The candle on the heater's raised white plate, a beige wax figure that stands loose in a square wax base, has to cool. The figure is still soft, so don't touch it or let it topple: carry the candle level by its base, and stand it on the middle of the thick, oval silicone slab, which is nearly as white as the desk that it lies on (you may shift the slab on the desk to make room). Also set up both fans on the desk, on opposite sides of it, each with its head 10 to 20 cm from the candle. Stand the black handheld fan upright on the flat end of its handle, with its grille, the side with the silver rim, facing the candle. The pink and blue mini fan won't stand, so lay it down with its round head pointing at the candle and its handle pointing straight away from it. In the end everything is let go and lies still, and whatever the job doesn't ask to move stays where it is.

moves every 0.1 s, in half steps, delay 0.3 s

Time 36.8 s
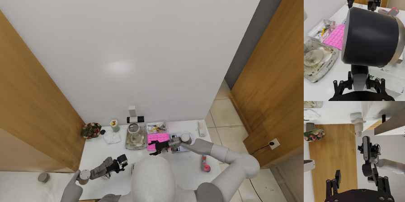C551 R489760350407536487513499401066e611712313 L442773328574545549555501416026e387714224

L408522414498436500490e691496423
L407520426500436498490
Re501506496 L442516456498462500490e579486484
Re501506496 L484508483498488500490e513482496
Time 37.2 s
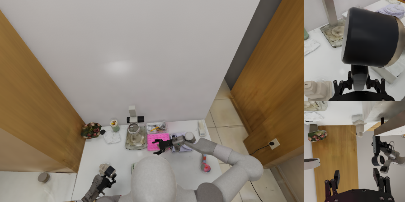C551 R494760352408536488513500401070e614711311 L424776310544545578587500450026e420712194

Re500504498 Le480476499
L462516486498478498490
Re500502500 L460516485498478498490e506490499
L439524478498468498490
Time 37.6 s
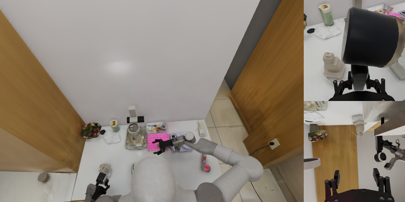C551 R494760352408536488512500401070e614711310 L414778303526545586596501471026e437710190

L410536492500460500490
L386548502500452500490
L385548520500456498490
L387550524500458498490
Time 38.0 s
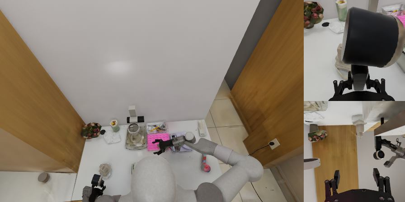C551 R494760352408536488513500401070e614711310 L403781300509545589599500490026e437710190

L390548529502460500490e489588529
L396548528502462500490e488586535
L415546525502468500490
L432546521502476500490
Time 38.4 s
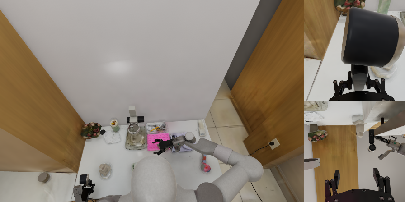C551 R494760352408536488513500401070e614711310 L379792303480546587597500522026e437723193

L455542515500484498490
L472538510500490498490
L489532506
L497528504
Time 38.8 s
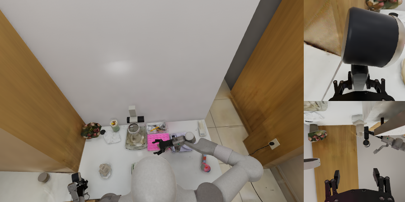C551 R494760352408536488513500401070e614711310 L362801306462545581590500543026e434737199

L500520502
L502514502
L502506502
L502504502
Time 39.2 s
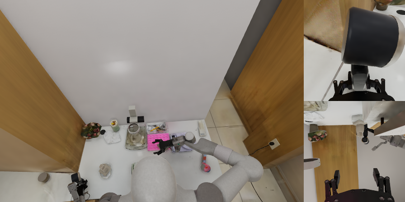C551 R494760352408536488513500401070e614711310 L360807307459545580589499546026e433741202

hold
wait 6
L500500500500500500531
L500500500500500500531
L500500498500500500525
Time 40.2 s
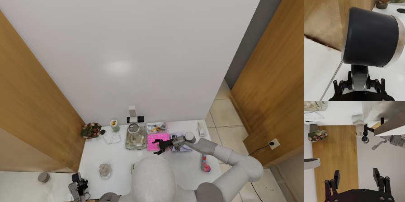C551 R494760352408536488513500401070e614711310 L360808307460545580589499545026e433742202

L500502498500500500507
hold
hold
hold
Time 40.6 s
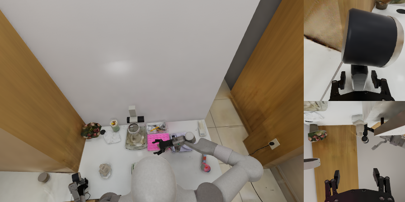C551 R494760352408536488513500401070e614711310 L360808308460544580589499545055e433742202

L506494489
L512488478
L514480466
L515476458500502500500
L510468451500508500508
L505464446498514500508
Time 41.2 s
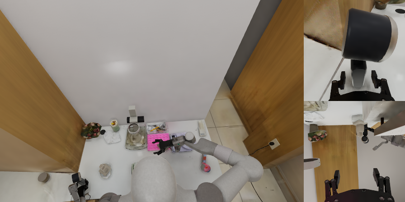C551 R494760352408536488513500401070e614711310 L361806305460544580589499545055e435740201

L496466449498516502513
L493468454498518502509
L492484472498510502505
L494496489
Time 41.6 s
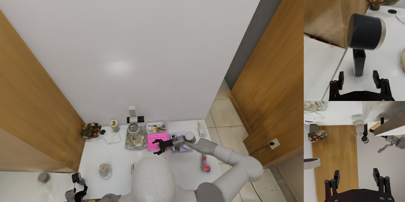C551 R494760352408536488513500401070e614711310 L364800296466544583592499538063e437732196

hold
hold
R518506501493508495500
R535514499484518487500
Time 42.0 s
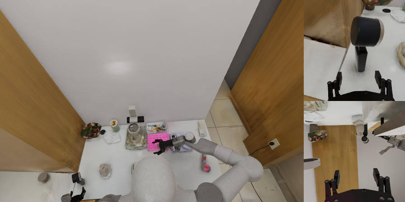C551 R494760352408536488513500401070e614711310 L363797291471545585595500533070e435727194

R550518502477526480500
R555520499473528477500
R567524501470532475500
R573528500466536472500
R579528501466538470500
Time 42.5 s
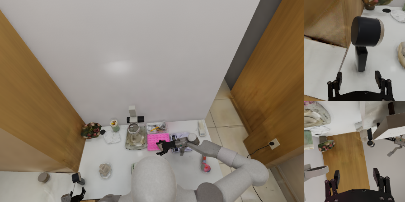C551 R501764352411545495498485401070e618709304 L363797291471545584595500533070e435727194

R577526498466538470500
R579526499465538468500
R579526501465538468500
R581526501466538470500
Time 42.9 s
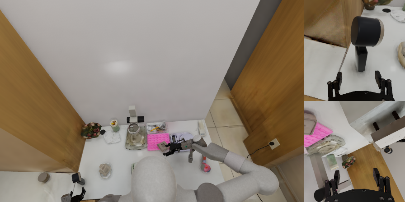C551 R516770351422563503468465412070e623705296 L363797291471545584595500533070e435727194

R583528499466538470500
R593532503466538470500
R597534503466538470500
R601538500467538468500
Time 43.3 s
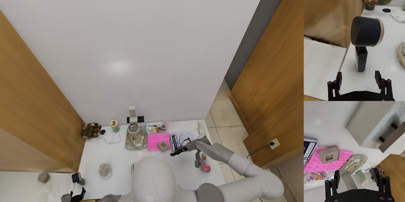C551 R533776350440580503437455437070e624703291 L363797291471545584595500533070e435727194

R604540498465538468500
R606540499465538468500
R605540501465538468500
R605540501467538468500
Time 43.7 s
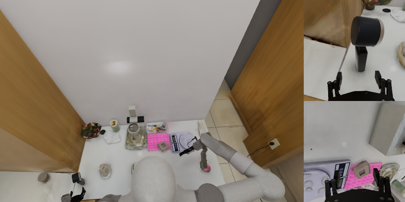C551 R553784349459591495414459470070e625703291 L363797291471545584595500533070e435727194

R605538501467536468500e486502534
R593534501468532473500e484502538
R581534499472530475500
R571530497475526478500
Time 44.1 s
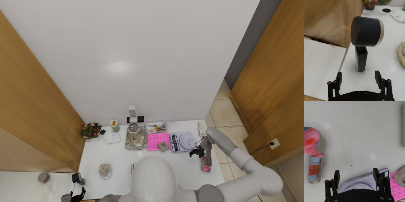C551 R575792347477595479403477504070e623701295 L363797291471545584595500533070e435727194

R563524500479522480500
R536514502490512488500
R512504504e492488513
Re495488507
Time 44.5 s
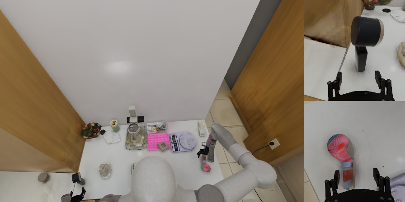C551 R591799346486592463404496527070e620702302 L363797291471545584595500533070e435727194

R501496506
R499498504
hold
hold
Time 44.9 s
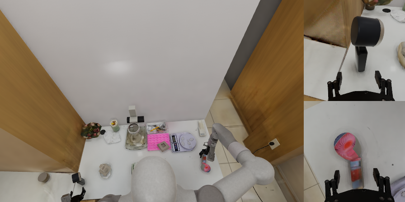C551 R594800346488591461405500531070e618701305 L363797291471545584595500533070e435727194

hold
R498516498
R499530496
R498546489498502500495
R496552489498502500495
R498550489498500500492e489512518
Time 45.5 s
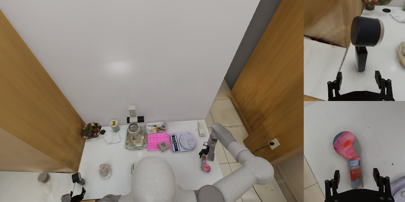C551 R594801346488592462405500531070e618701306 L363797291471545584595500533070e435727194

R497546491498500500494e487510518
R501532496500500498492
R501524496500500500494
R500512498500500500460
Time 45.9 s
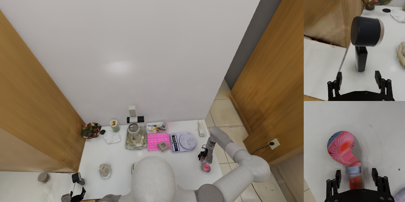C551 R593811345488591462405500531063e616704308 L363797291471545584595500533070e435727194

R500504498498500500460
R498500500500500500467
R500500500500500500480
R500500498500500500480
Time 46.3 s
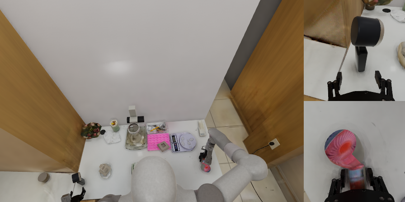C551 R593815344488591461405501531040e615706309 L363797291471545584595500533070e435727194

R500500498500500500480
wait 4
R498488502
R493476503500502500490
R478466511500508502490
R465460517500512500490
